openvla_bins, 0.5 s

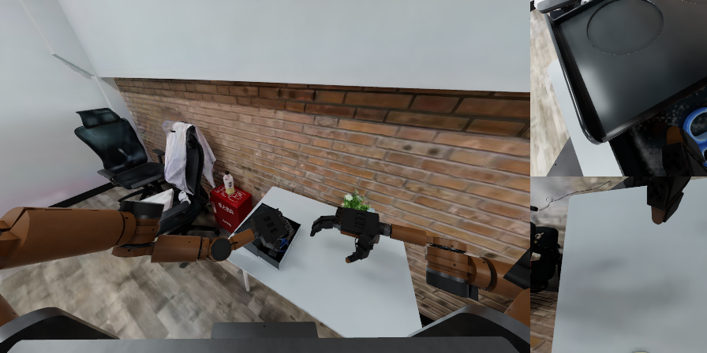R 309 298 620, -7 95 32, 35 32 -88, 131, tips -94 -52 164, -166 -192 133, -142 -214 126, -37 -90 44, -19 -109 34. L 56 323 748, -9 79 61, 35 -55 76, 85, tips -97 66 156, -128 155 153, -104 175 151, -37 90 43, -18 109 35. Base. Camera 716, 0 -82 -57

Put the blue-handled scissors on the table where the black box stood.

128 128 128 128 128 128 223 128 128 128 128 128 128 128 128 128 128 128 128 128 128 128 130 130 129 133 141 130 118 128 131 126 136 118 128 137 117 129 128 128 128 128 128 128 128 128 128
